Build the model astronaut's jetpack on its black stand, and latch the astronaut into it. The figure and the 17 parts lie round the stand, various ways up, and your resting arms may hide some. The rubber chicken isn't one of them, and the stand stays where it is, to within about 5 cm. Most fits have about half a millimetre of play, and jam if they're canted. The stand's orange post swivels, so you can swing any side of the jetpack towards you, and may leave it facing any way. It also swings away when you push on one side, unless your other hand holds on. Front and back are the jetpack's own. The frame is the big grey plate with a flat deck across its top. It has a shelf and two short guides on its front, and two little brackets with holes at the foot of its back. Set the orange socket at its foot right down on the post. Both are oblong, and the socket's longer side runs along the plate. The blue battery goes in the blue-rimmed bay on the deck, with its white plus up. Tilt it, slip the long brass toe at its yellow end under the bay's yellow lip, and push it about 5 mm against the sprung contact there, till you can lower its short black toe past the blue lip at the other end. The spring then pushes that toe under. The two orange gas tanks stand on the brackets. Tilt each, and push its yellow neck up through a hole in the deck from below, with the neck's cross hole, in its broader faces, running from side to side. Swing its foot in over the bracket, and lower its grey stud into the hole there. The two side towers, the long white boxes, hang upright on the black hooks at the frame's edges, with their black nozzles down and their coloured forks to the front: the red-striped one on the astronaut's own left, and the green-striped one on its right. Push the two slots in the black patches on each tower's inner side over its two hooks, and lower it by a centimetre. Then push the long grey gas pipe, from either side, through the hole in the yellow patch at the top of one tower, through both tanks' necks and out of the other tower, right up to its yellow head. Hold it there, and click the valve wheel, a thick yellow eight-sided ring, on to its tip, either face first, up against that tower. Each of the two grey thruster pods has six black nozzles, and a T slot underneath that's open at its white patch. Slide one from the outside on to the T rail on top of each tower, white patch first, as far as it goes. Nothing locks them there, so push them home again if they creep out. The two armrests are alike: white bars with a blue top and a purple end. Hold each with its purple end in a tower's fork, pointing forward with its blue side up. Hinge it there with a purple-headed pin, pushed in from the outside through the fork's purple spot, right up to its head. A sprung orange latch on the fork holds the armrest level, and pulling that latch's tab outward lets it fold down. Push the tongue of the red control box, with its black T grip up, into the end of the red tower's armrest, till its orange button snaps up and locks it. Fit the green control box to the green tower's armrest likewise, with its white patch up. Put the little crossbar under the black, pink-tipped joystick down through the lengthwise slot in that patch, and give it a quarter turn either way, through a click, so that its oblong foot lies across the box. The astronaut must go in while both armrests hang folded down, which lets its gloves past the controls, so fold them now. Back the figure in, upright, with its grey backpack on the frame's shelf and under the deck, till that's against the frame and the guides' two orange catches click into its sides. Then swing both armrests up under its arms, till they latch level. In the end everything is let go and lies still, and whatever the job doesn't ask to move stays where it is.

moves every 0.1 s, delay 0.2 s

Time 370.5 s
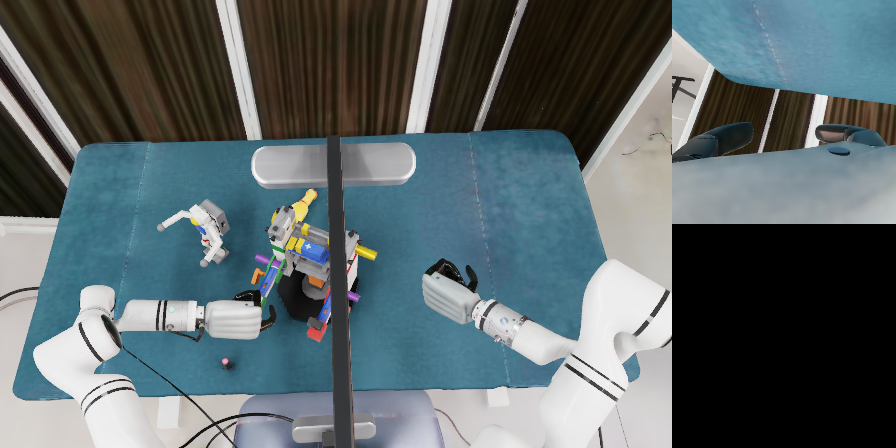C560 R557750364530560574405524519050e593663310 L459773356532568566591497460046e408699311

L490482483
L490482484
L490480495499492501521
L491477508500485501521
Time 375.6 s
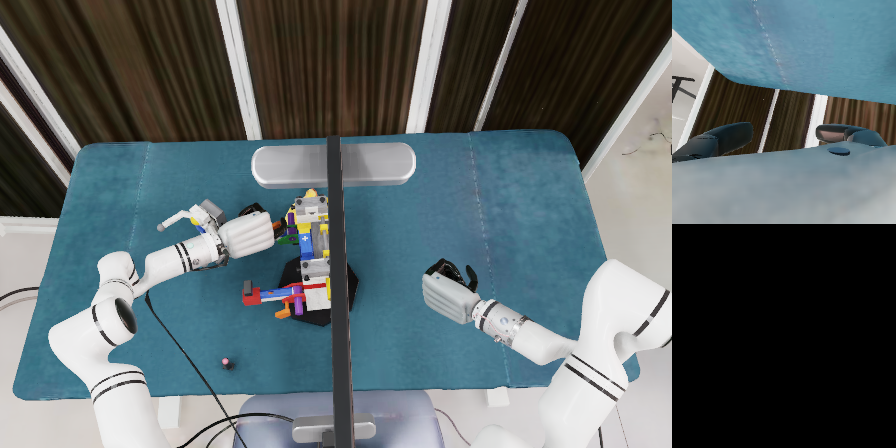C560 R557750364530560574405524519050e593663310 L456761398500567575600493506099e415695316

L498502499
L498502499
L498502499
L498501499
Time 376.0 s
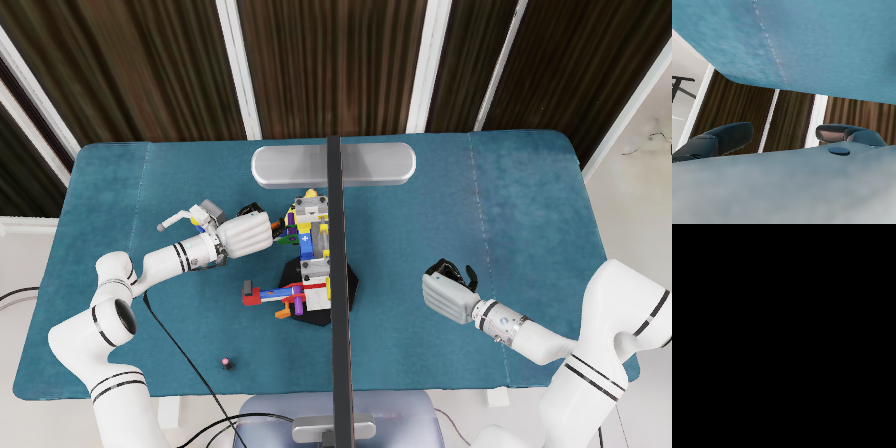C560 R557750364530560574405524519050e593663310 L455761398500567575600494506099e414695315

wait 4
L485501495496497499500
L471503490493494499500
L465503489493493499500
L469503485492493498500
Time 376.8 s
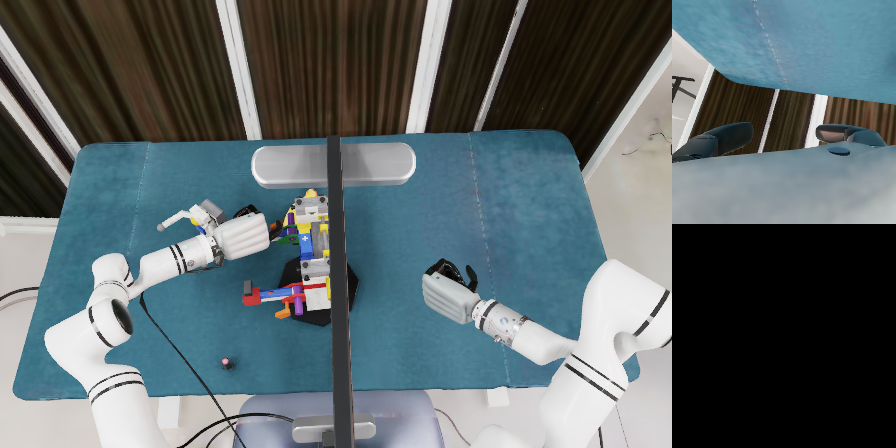C560 R557750364530560574405524519050e593663310 L452762396499570572599493508099e413694315

L470504480491492498500
L472504479491492498500
L473504478491492499491
L475505475490492498491
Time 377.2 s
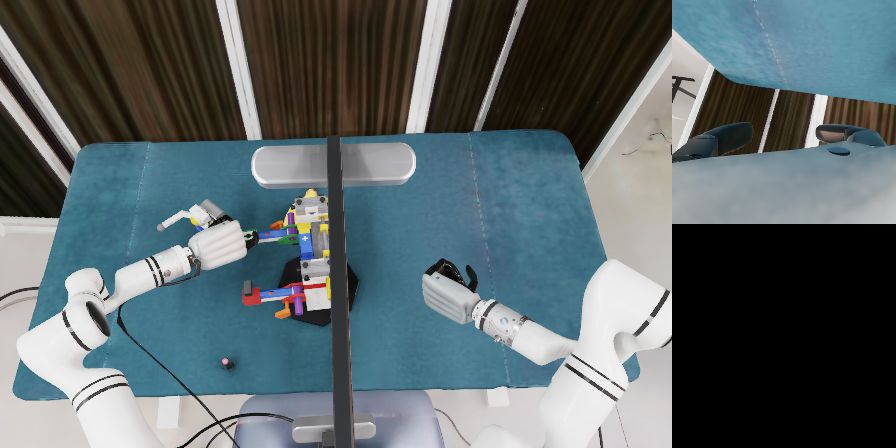C560 R557750364530560574405524519050e593663310 L440764388495578563598492519099e407688311

L476505474490493498500
L478506473490493498486
L480506471490493498487
L482506472490493498500
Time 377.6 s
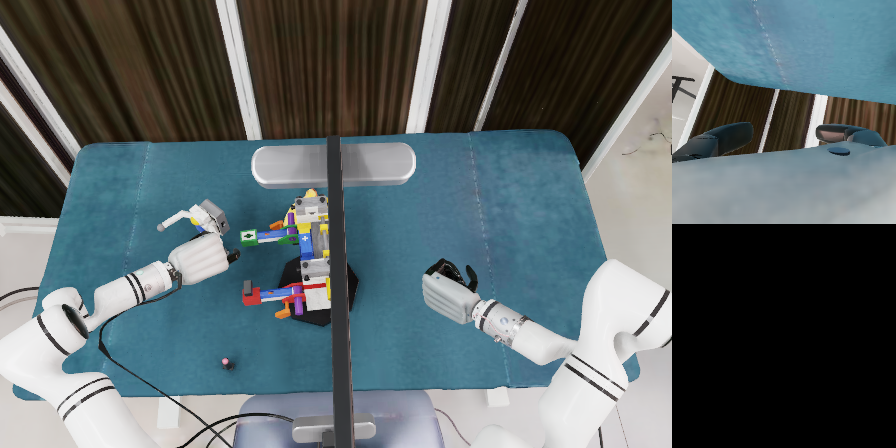C560 R557750364530560574405524519050e593663310 L431767378491586550595492530093e403682307

L484507471490493498487
L486508469489493498486
L488508471490494498495
L491508471490495498486
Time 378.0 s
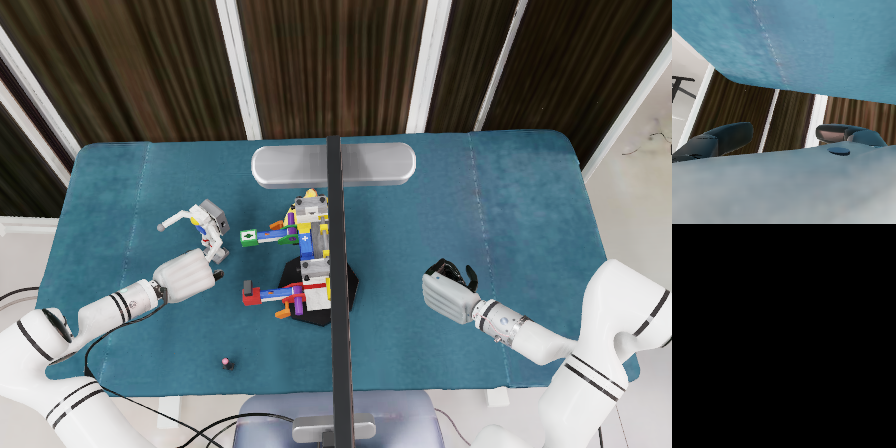C560 R557750364530560574405524519050e593663310 L425770365491593536592494540071e400677304

L494510468488494497485
L496509472489495498494
L502511473489496497494
L507513472488496495494
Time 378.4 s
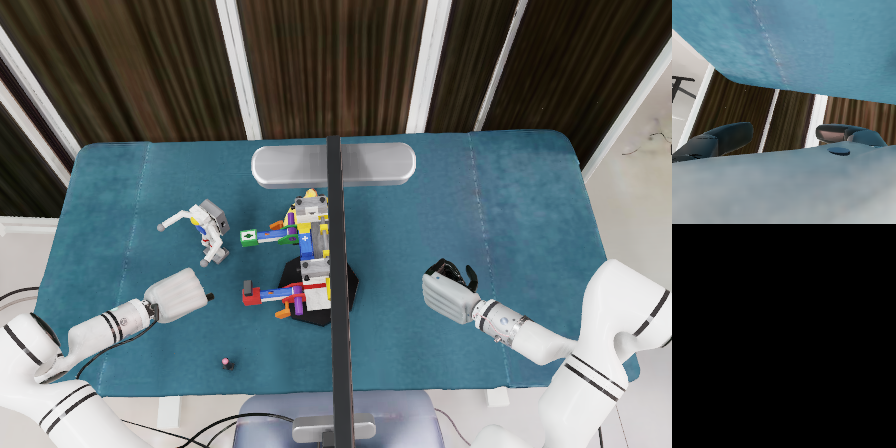C560 R557750364530560574405524519050e593663310 L422773353493598521588496548051e398674302

L507512476490497496500
L512516480490498495500
L519520480488498493500
L517518484491498494500
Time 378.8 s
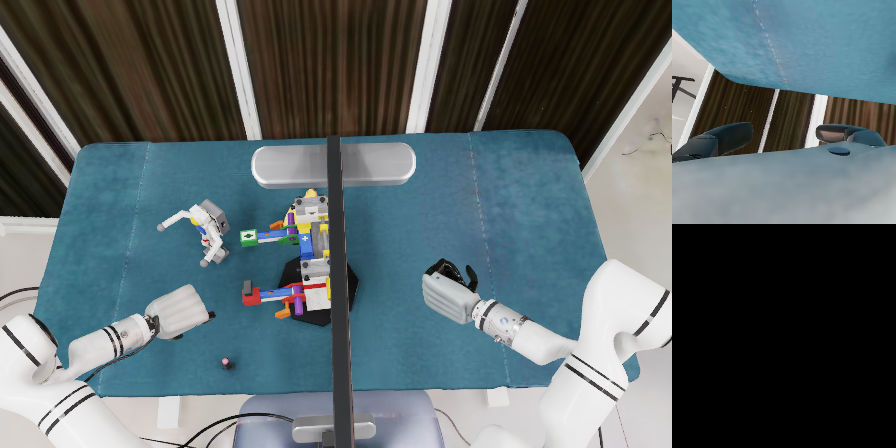C560 R557750364530560574405524519051e593663310 L425778343499600506585498553045e398675301

L515519489492499495500
L514520493492498495500
L514519495493499496500
L511516496494499497500
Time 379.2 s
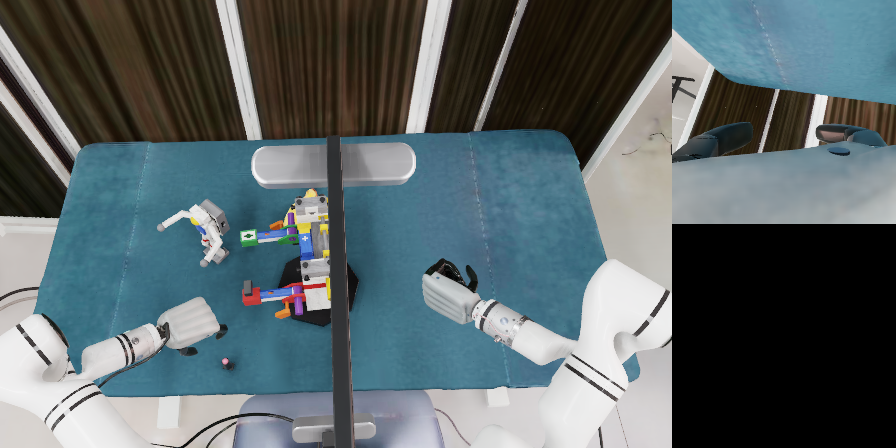C560 R557750364530560574405524519051e593663310 L431785337508599492583498555045e399680304

L508511498496499498500
L506509499497499498500
L504509499497499498500
L503508499
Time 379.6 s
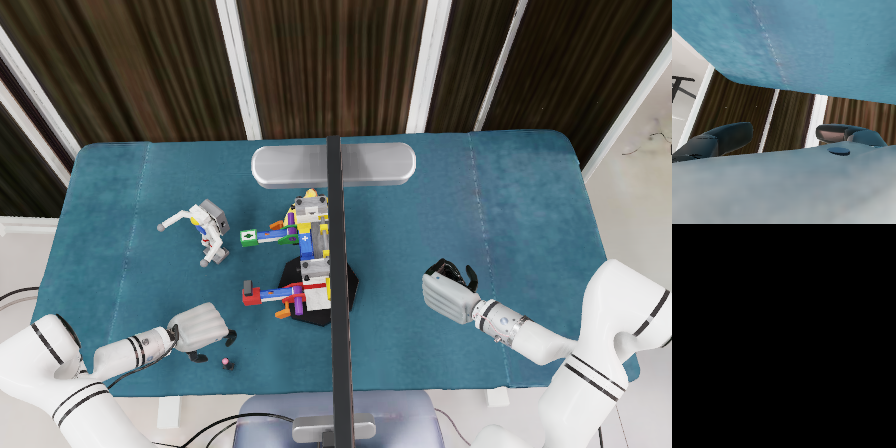C560 R557750364530560574405524519051e593663310 L435791335512598485582499557045e400686305

L503507500498499499500
L504507500498499499500
L503508500498499499500
L503507500
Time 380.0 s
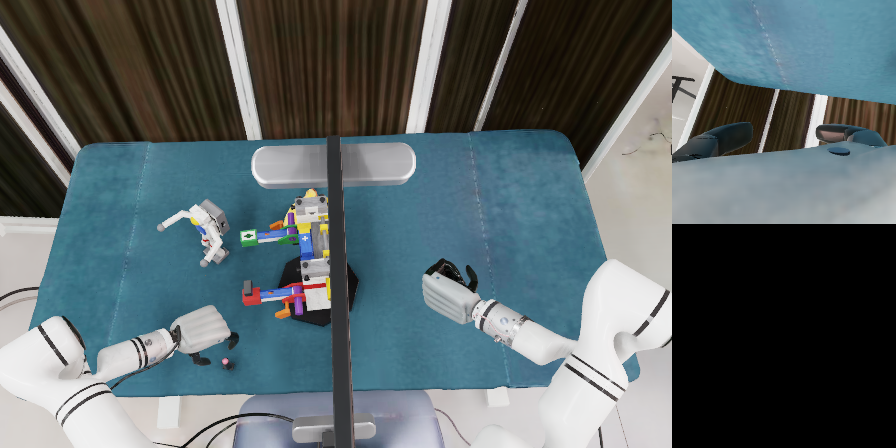C560 R557750364530560574405524519051e593663310 L436794335514597481582499558045e400689306

L502504501
L502501501
hold
hold
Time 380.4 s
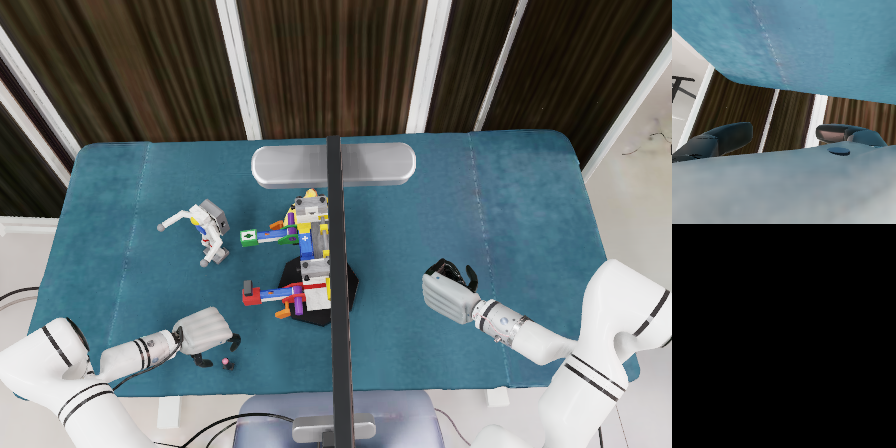C560 R557750364530560574405524519051e593663310 L437796334515597480581500558045e400691306

hold
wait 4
L501508499499500499500
L502515497
L502514497
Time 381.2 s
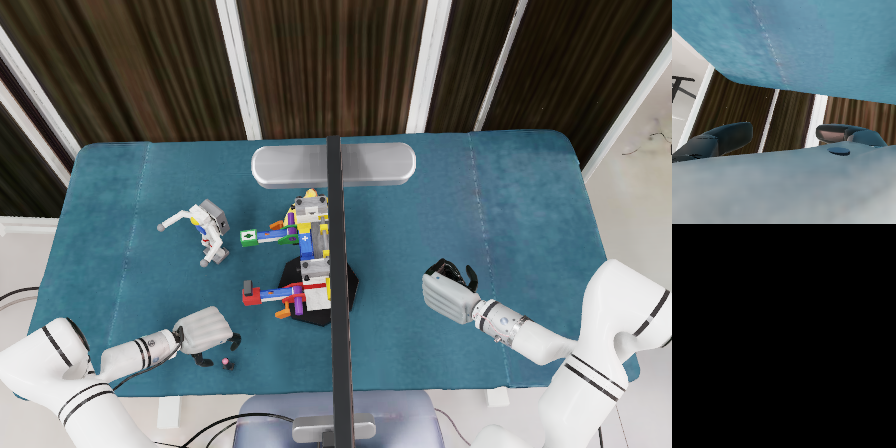C560 R557750364530560574405524519051e593663310 L437796335515597480581499558045e400691306

L502511497
L501510499
L501509498
L501505499
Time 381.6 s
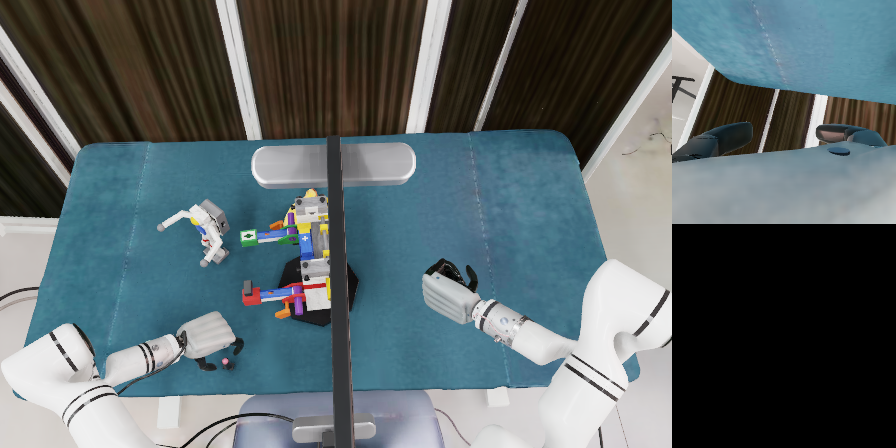C560 R557750364530560574405524519051e593663310 L438801334516596479581499558045e401696306

L501504499
L500506500
L500507499
L501507499
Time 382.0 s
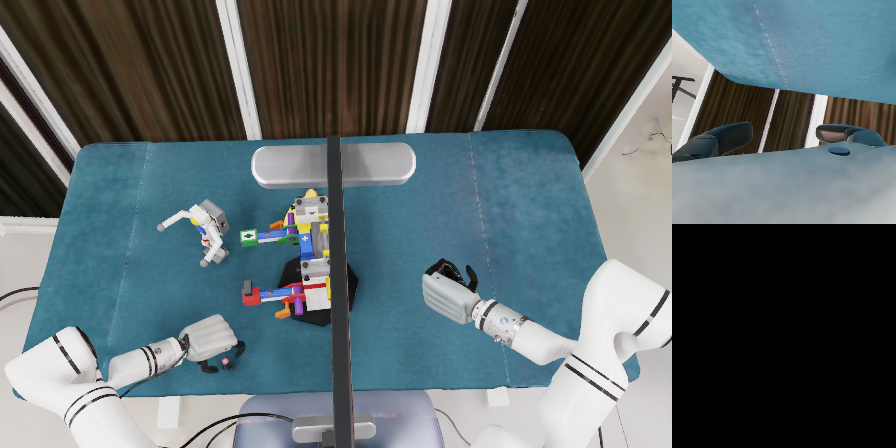C560 R557750364530560574405524519051e593663310 L438804333516596479581499558045e401699306

L501505500
L500502500500500500460
L499500500500499500460
L499500501500499500488
